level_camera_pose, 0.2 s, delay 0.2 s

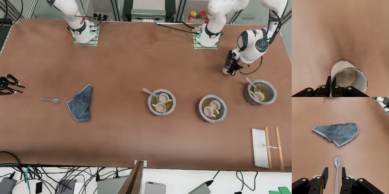R -773 848 341, 71 70 -11, -13 -2 -99, 30. L 628 977 542, 5 99 12, 34 -13 93, 7. Camera 1037, 0 95 32, 100 0 0
R307712335571570489487498401030 L657744386505599512534487593007

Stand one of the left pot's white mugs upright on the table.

R307712335571570489486499401030 L658746384504599511531488594000
